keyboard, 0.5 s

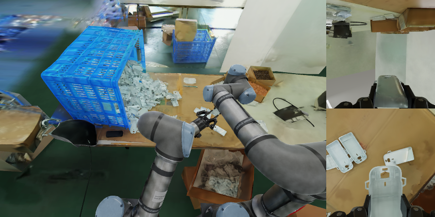R 364 769 608, -1 100 -1, 58 0 -81, 44. L 337 781 588, 80 0 60, -60 0 80, 44. Camera 982, 2 78 63, 100 -2 0

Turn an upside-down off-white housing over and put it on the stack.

R> d105 f26 w17 i1 q9 x40 L> a95 r5 s46 z26
